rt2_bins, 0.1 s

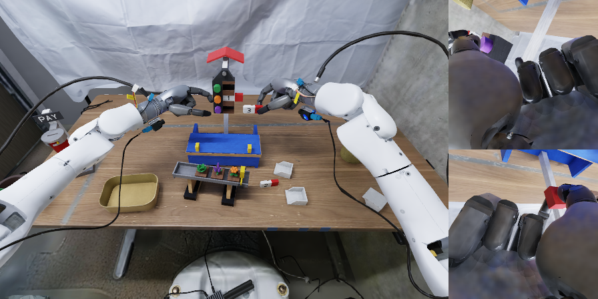R 598 -73 215, 5 49 -87, -99 13 2, 10, tips -64 -155 216, -64 -173 217, -31 -144 124, -10 -148 122, 4 -150 110. L 602 91 212, -1 -86 -50, 100 -1 0, 60, tips -59 127 229, -57 198 230, -23 143 133, -4 147 129, 10 155 118. Camera 42 15 612, 69 3 -73, 3 -100 -1

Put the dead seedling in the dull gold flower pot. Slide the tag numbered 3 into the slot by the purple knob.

0 128 131 128 128 128 128 255 128 128 128 128 128 128 128 128 128 128 128 128 128 128 128 128 124 128 128 128 128 87 128 128 128 128 128 128 128 128 128 128 128 128 128 128 128
